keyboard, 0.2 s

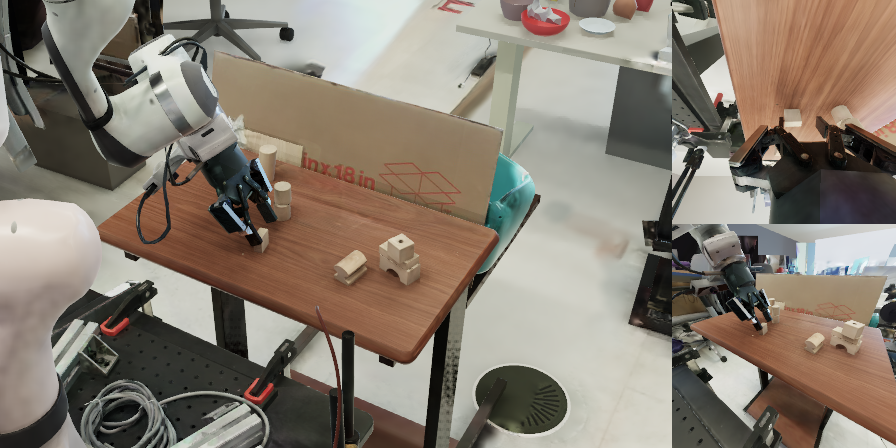R -121 847 1133, 45 88 -14, 32 -2 95, 60. Camera 876, 0 59 80, 100 0 0

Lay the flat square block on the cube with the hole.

> d2 r1 s1 i2 j7
